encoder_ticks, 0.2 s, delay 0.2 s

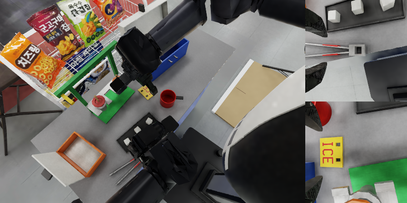R joints -84 -5 110 -72 -46 75 37, 459 -79 33, -2 -17 -99, 99 -17 1, 94. L joints -62 45 -114 -133 -57 88 -95, 274 199 52, 6 22 -97, -97 24 -1, 61. Camera 197 207 704, 26 -33 -91, -79 -62 0
1091,1986,3296,1233,1526,2896,2468,94,1341,2555,756,536,1400,3053,964,61

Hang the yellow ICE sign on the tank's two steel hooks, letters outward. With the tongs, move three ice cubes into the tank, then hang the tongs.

1094,1987,3297,1234,1526,2895,2469,93,1342,2556,755,536,1406,3053,970,58
